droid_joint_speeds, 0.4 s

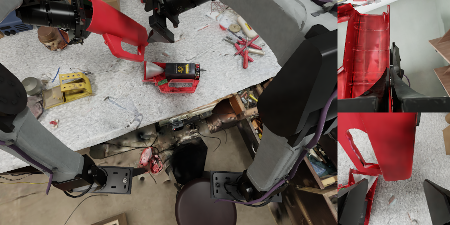R joints 23 119 110 -43 -54 -65, 426 77 197, 2 89 -46, 95 13 28, 86. L joints 16 114 96 -59 61 -84, 435 180 213, 34 -81 -47, 93 21 31, 2. Camera 52 0 543, 31 3 -95, 4 -100 -2

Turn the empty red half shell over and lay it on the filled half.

[-0.01, -0.06, -0.06, -0.09, -0.10, 0.06, 0.00, -0.01, 0.05, 0.04, 0.04, -0.08, 0.06, 1.00]
